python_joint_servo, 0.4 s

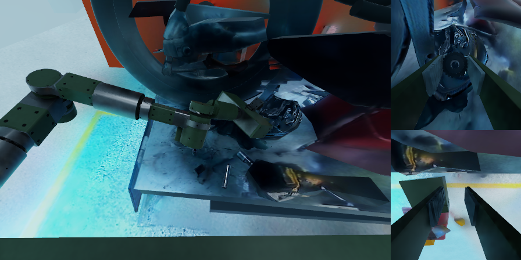R joints 73 36 -45 -130 131 84 63, 263 -410 223, 0 0 -100, -10 -99 0, 31. L joints 2 98 12 -92 -37 44 -70, 541 -218 108, 41 -71 -57, -85 -52 3, 37. Torso joints 427. Base. Head 0 52. Camera 141 -2 555, 61 -1 -79, -1 -100 0
right.servo_j([1.280, 0.631, -0.788, -2.269, 2.285, 1.466, 1.102])
right.gripper.move(0.031)
left.servo_j([0.029, 1.712, 0.205, -1.611, -0.649, 0.768, -1.223])
left.gripper.move(0.037)
torso.move(0.427)
base.move(0.000, 0.000, 0.000)
head.move(0.000, 0.907)

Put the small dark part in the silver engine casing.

right.gripper.move(0.030)
left.servo_j([0.049, 1.739, 0.213, -1.547, -0.638, 0.743, -1.222])
left.gripper.move(0.020)
head.move(0.000, 0.905)
